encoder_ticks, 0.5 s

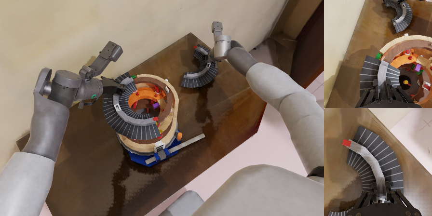R joints 41 43 -35 -41 86 40 -34, 539 -589 52, 38 -33 -87, -66 -75 0, 16. L joints -80 9 83 -57 -54 42 -35, 556 -134 259, 19 -65 -74, -96 -28 0, 16. Camera 130 48 901, 37 -31 -88, -65 -76 0
2516,2532,1652,1584,3026,2499,1663,16,1137,2156,2989,1400,1432,2522,1651,16

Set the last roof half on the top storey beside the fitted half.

2476,2598,1711,1412,3114,2554,1535,0,1127,2156,2988,1402,1431,2526,1641,30
